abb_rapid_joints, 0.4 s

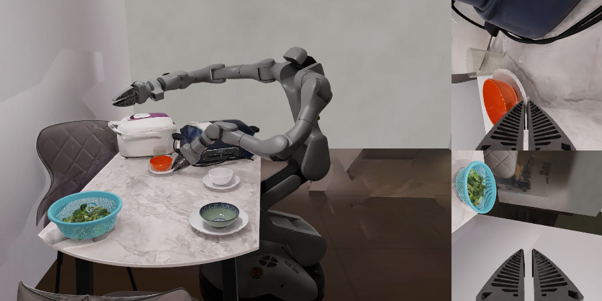R joints 9 -54 -80 -91 -16 -4 9, 829 -80 409, 85 51 -12, 1 21 98, 15. L joints 34 22 63 -102 51 19 -54, 568 -163 29, 51 -50 -70, -50 49 -71, 5. Camera 964 1688 810, -32 -88 -34, -94 34 0
T_ROB_R: MoveAbsJ [8.9,-53.8,-79.7,-90.7,-16.3,-3.5,9.2], vmax, fine, tool0;
T_ROB_R: g_MoveTo 15.5;
T_ROB_L: MoveAbsJ [33.9,21.8,63.4,-101.9,51.1,19.1,-54.0], vmax, fine, tool0;
T_ROB_L: g_MoveTo 4.5;

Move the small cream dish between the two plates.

T_ROB_R: g_MoveTo 16.3;
T_ROB_L: MoveAbsJ [32.9,22.8,61.9,-105.0,50.4,19.5,-57.2], vmax, fine, tool0;
T_ROB_L: g_MoveTo 0.0;
